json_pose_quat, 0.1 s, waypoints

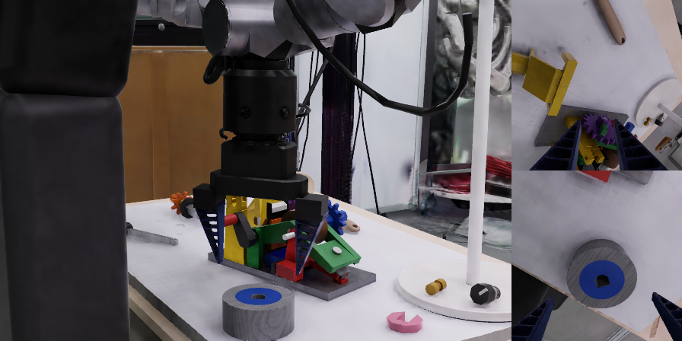R 161 -139 86, 2 1 -100, 64 -77 0, 103. L 385 196 157, 24 -41 -88, 67 -58 46, 35. Camera -261 -909 385, 47 86 -21, 88 -48 0
{"right": {"position": [0.161, -0.139, 0.086], "rotation": [0.004, -0.941, -0.337, -0.010], "gripper": 0.103}, "left": {"position": [0.385, 0.196, 0.157], "rotation": [0.246, 0.888, 0.387, 0.030], "gripper": 0.035}}

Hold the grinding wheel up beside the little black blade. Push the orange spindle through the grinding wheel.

{"right": {"position": [0.158, -0.140, 0.078], "rotation": [0.006, -0.941, -0.338, -0.011]}, "left": {"position": [0.383, 0.214, 0.162], "rotation": [0.243, 0.882, 0.402, 0.038], "gripper": 0.036}}
